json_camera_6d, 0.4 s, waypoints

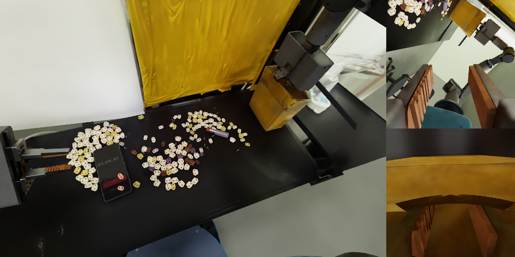R 275 -125 584, -10 51 85, -33 -83 46, 26. L -247 60 347, 90 -7 42, 9 -94 -33, 27. Base. Head -16 60. Camera 547, 10 -50 -86
{"right": {"position": [0.275, -0.125, 0.584], "rotation": [-0.940, 0.234, -0.248, -0.327, -0.826, 0.460], "gripper": 0.026}, "left": {"position": [-0.247, 0.060, 0.347], "rotation": [-0.421, -0.339, 0.841, 0.087, -0.938, -0.334], "gripper": 0.027}, "base": [0.000, 0.000, 0.000], "head": [-0.277, 1.049]}

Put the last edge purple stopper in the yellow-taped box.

{"right": {"position": [0.284, -0.183, 0.510], "rotation": [-0.943, 0.231, -0.239, -0.319, -0.833, 0.453], "gripper": 0.024}, "left": {"position": [-0.246, 0.060, 0.347], "rotation": [-0.422, -0.339, 0.841, 0.087, -0.938, -0.335], "gripper": 0.028}, "base": [0.000, 0.000, 0.000], "head": [-0.277, 1.049]}
